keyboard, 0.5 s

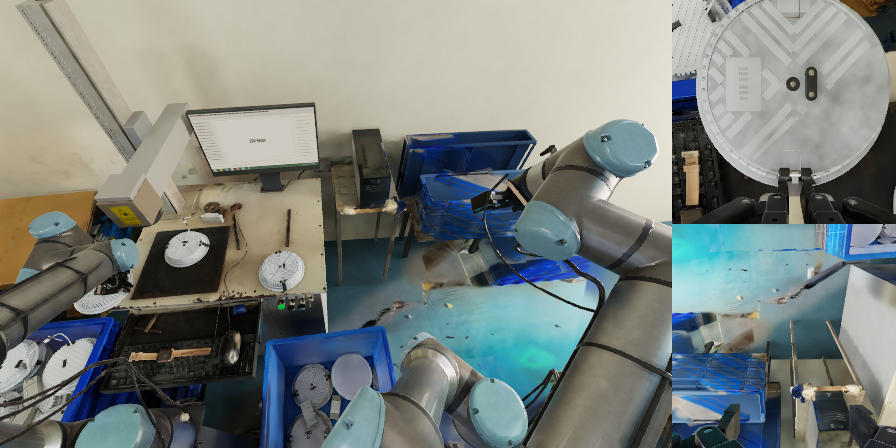R 356 497 460, -2 88 48, -100 0 -5, 87. L -684 812 436, 1 100 0, 5 0 100, 13. Camera 928, -2 76 65, 100 2 0

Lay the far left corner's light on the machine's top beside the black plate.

L> d114 f16 s62 e20 x13
